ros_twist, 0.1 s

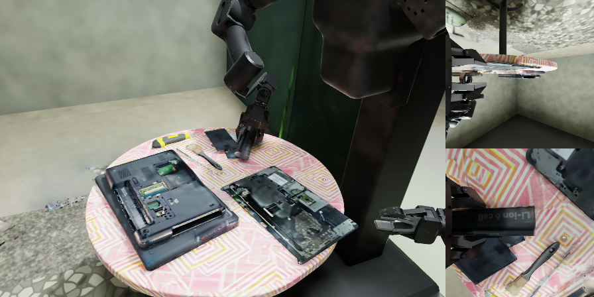R 186 -207 39, 19 -17 -97, 78 -56 26, 55. L 22 273 35, 86 -52 0, 1 0 100, 31. Camera 618 703 636, -29 -79 -54, -94 35 0

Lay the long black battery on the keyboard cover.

right_twist: {linear: {x: 0.028, y: 0.241, z: 0.017}, angular: {x: 0.16, y: 0.17, z: -0.69}}
right_gripper: {position: 0.042}
left_twist: {linear: {x: 0.000, y: 0.000, z: 0.000}, angular: {x: 0.00, y: 0.00, z: 0.00}}
left_gripper: {position: 0.030}
